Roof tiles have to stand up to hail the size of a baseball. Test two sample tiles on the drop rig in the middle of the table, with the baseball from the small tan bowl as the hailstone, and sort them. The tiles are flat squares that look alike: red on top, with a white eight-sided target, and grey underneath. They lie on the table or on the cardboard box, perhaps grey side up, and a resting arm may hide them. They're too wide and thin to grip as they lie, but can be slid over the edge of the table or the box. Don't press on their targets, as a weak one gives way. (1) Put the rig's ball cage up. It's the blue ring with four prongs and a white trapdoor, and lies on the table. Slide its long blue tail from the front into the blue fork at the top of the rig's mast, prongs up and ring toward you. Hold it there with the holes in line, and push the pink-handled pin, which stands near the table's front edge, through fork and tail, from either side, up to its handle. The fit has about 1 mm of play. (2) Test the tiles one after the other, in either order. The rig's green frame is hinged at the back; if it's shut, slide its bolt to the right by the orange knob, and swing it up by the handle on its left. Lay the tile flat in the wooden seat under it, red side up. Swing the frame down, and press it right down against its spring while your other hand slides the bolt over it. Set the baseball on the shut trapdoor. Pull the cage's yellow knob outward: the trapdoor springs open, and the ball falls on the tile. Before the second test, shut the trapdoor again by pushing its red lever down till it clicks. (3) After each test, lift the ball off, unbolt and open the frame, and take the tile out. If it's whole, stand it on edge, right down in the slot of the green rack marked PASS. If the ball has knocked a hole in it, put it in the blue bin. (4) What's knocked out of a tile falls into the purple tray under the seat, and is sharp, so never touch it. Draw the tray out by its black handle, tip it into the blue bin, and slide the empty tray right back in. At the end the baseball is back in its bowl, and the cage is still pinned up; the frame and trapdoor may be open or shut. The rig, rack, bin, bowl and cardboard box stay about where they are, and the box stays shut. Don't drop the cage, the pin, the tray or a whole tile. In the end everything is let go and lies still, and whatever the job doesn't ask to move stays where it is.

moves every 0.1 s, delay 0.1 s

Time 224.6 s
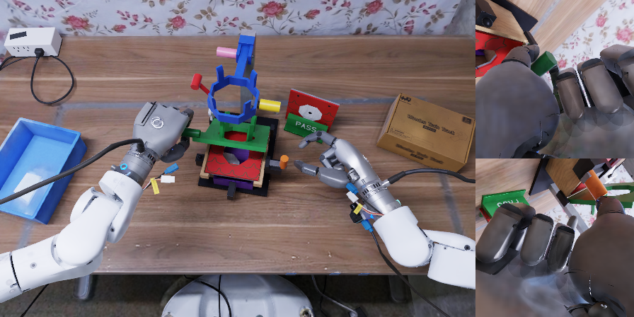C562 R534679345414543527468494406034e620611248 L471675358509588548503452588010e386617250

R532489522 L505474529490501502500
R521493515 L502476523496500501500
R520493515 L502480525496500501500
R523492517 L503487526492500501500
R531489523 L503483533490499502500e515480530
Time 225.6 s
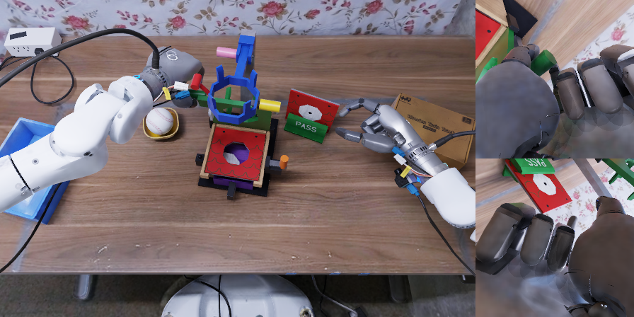C562 R557671361414543527468493406034e621607249 L476667378503599516507484599010e396605270

R505497506 L500496524494499501500
R497501500 L501499526492499502500
R497501499 L500496523494499501500
R498501499 L492494512500499500500
R498501499 L485494505
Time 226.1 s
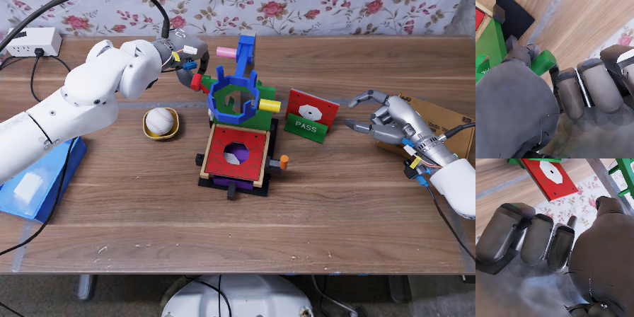C562 R561670364414543527467494406034e620606250 L477668387501600503507497600010e406602279

Re499496504 L486494503
Re499496504 L489494503
L492494503502500499500
L490494504
L490494503
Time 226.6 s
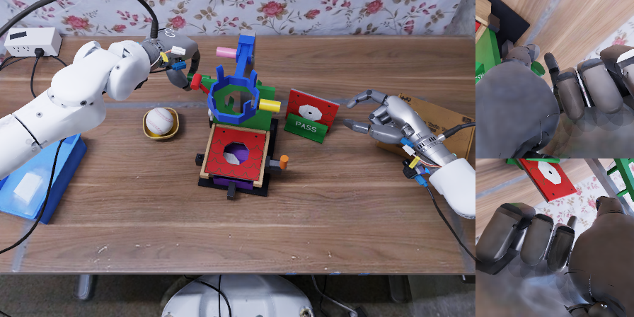C562 R560669364414543527468494406034e620606251 L472668387501600505506495600010e403602277

R501502499 L492495502502500500500
L493496501
L494497501
L496498501
L499498501
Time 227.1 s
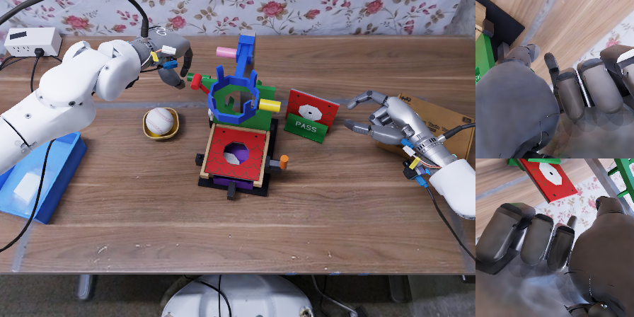C562 R560670364414543527467494406034e620606251 L468667388501600506506494600010e401601276

L499498501
L499498501
L500498501
L500498501
L500498501
L500498501
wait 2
L498488495499501496512
L497477489497503492512
L492461483494505488507
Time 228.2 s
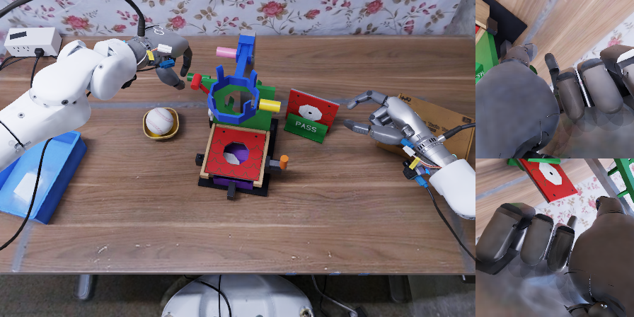C562 R560670364414543527467494406034e620606251 L468664386505600505507495600016e399600274

L491451478493506485500
L489445479493506484500
L489447479492505484500
L490449478491505485500
L489450479490505486500e493483495
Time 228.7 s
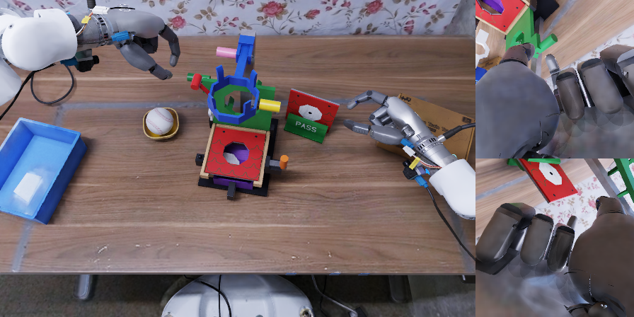C562 R560670364414543527467494406034e620606251 L466641374532594488518507598020e391594268

L492452479489505486500e496484498
L492455479488504487500
L495461478486503488500
L497462479486502488500
L500465479485502489500
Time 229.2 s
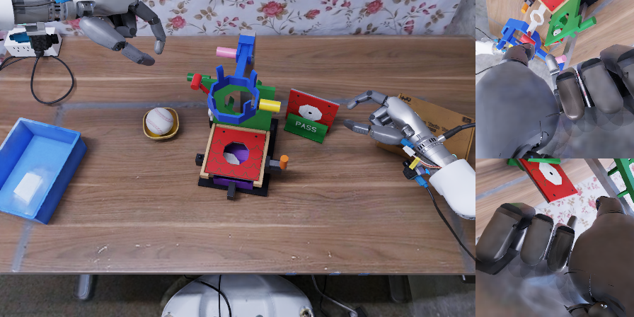C562 R560670364414543527467494406034e620606251 L464618361552578464530523593020e389588267

L502469478484502490500
L506475478483501491500
L509479478483500492500
L510485477482499493500
L512487477482500494500
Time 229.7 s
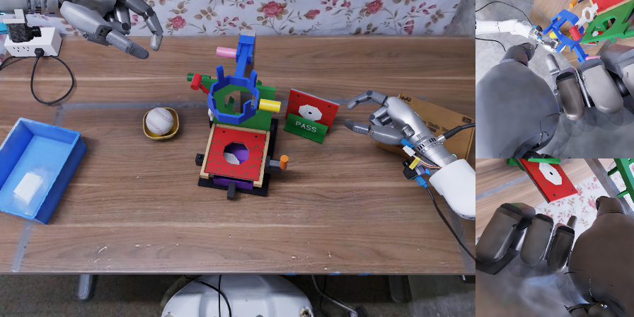C562 R560670364414543527467494406034e620606251 L467604350563553444537543582020e388586266

L513493477481499495500
L515497478481498496500e496493494
L516503479480498497500e496493495
L517506480480498498500
L517510481480497500500
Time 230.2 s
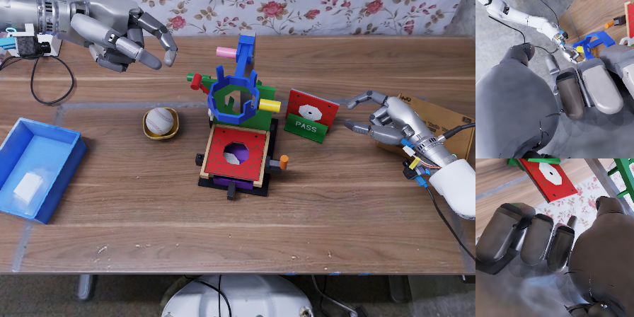C562 R560670364414543527467494406034e620606251 L474601340569526433540564565020e386584263

L517511482481496500500
L517512483481496501500
L517514484481495502500
L518516486481495503500
L518517486481495503500
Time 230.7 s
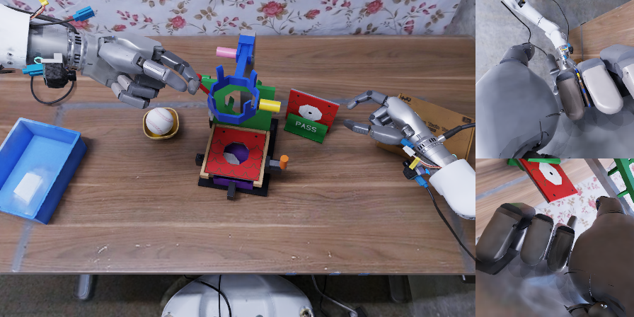C562 R560670364414543527467494406034e620606251 L482606332575503434535583543020e385584263

L519519487481494504500
L520520486482494505500
L520521487482494506500
L519522488482494506500
L517523491483493507500
